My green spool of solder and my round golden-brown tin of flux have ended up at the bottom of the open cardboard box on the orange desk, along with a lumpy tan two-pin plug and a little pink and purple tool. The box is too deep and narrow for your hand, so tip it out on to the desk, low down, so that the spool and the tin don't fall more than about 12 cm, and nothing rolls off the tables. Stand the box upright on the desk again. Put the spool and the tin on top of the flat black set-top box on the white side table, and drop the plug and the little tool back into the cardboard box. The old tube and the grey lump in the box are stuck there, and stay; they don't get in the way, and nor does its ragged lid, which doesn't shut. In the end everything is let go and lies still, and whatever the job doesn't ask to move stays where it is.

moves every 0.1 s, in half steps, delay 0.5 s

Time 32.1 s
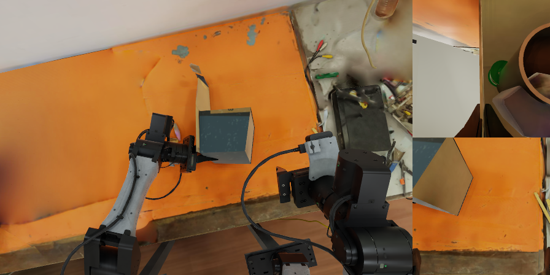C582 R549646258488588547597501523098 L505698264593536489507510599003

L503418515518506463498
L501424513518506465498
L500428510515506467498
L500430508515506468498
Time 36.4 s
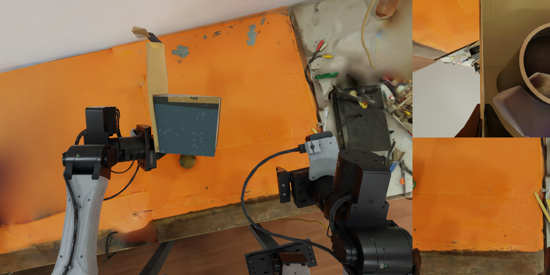C582 R549646258488588547597501523098 L477669272582555519503464593003

R453542520495494495500 L403518503511484562498
R438554521493490494500 L397516502511482564498
R455544521495494495500 L407510504510482555498
R456544521495496495500 L399508503510482557498
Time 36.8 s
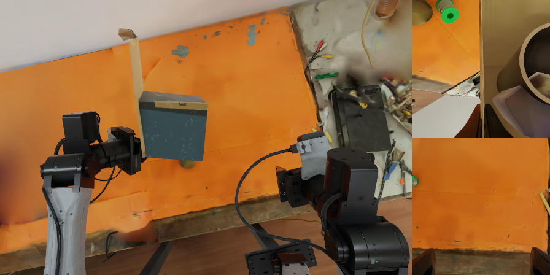C582 R543649258486589543596501528075 L464669272566570529508455589003

R450544522497494495500 L395508502510482559498
R436554521493490494500 L386508498509480563498
R453544518495494495500 L398508498508480557498
R455544521495496495500 L395506495508480559498
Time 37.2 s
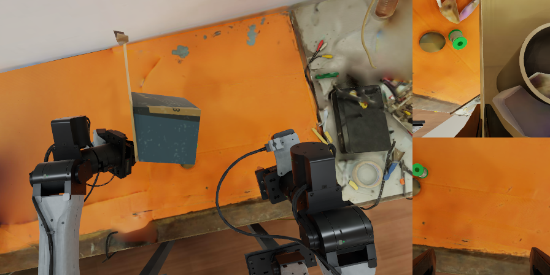C582 R535657259485591538594501535075 L457671271555577532514454587003

R451546520495494493500 L391506495507480561498
R437556519493490492500 L382506495508480565498
R451548516495494495500 L391502501508480559498
R453548516495494495500 L387500500507480561498
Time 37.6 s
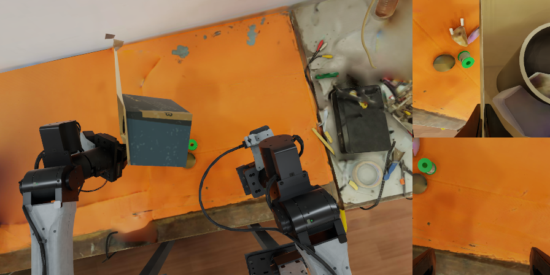C582 R526663261485593533591500541075 L449671269544582535519453586003

R450546516495492493500 L384500499509480563498
R435556518493488492500 L375500491507478569498
R448544515495492495500 L386496496507478563498
R449536520497494495500 L382492495507478563498
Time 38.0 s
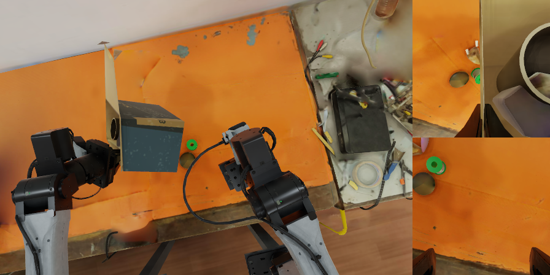C582 R517670263485595529589500546075 L442673266533587536524455586003

R444530523498492498500 L378492494508478565498
R429540523497488495500 L370496486505476569498
R445536517497492495500 L383490491505476562498
R446540515497492495500 L381486491504476564498
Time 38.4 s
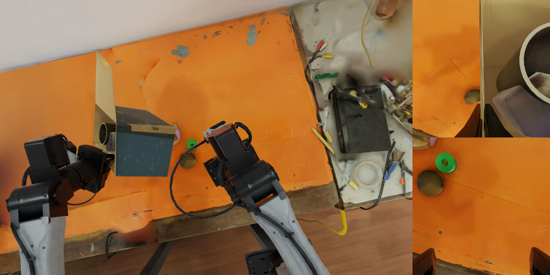C582 R508680264487597522586499552075 L434675263521591536529459586003

R443538516497490497500 L378486488506476567498
R430544522495488497500 L370488478503474570498
R445538517495490495500 L379482482502474564498
R450536512495490495500 L372480478501474570498
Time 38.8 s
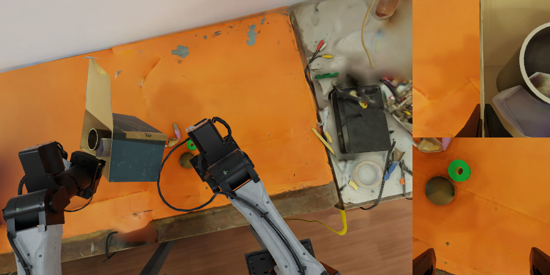C582 R501685266488597520583499556075 L427677260511593536533463587003

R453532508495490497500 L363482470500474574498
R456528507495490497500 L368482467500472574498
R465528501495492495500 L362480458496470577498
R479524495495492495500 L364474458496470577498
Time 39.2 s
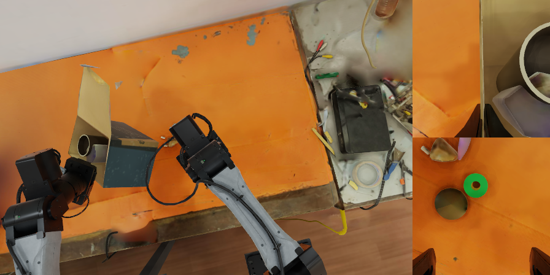C582 R492691269489598516580499560075 L420679256499594535537468587003

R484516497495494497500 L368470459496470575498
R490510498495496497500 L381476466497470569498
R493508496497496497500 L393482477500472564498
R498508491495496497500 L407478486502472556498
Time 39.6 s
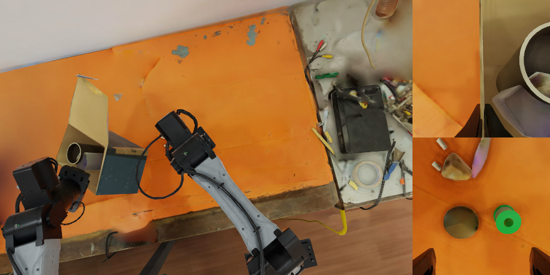C582 R484697271489598514577499564075 L411683249483593532541478588003

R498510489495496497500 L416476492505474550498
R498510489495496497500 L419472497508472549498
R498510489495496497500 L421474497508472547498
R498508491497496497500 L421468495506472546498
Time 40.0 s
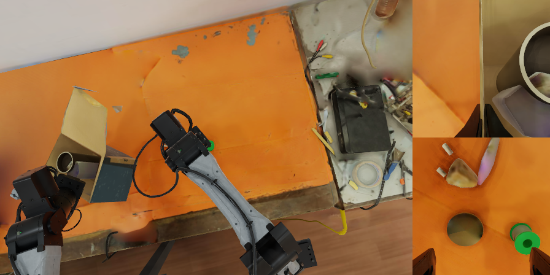C582 R482698272489598514577499564075 L404687244471591528543487589003

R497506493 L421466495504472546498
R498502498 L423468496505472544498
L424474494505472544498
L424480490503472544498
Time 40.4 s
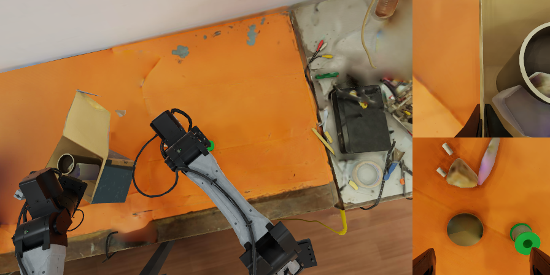C582 R482698272490599513576499565075 L403690244469591528544488589003

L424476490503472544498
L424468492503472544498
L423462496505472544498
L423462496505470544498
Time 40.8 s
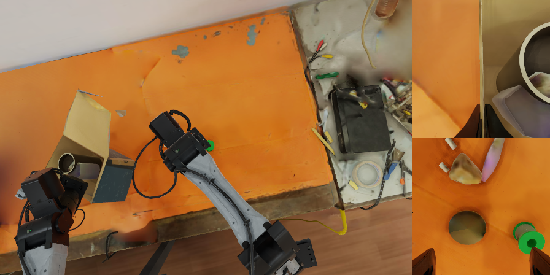C582 R482699271491599512575499566075 L403691244468590529544487589003

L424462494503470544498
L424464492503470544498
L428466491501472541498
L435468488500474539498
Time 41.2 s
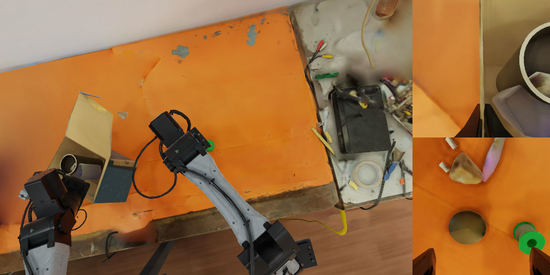C582 R482699271491599512575499566075 L403693244468590529545487589003

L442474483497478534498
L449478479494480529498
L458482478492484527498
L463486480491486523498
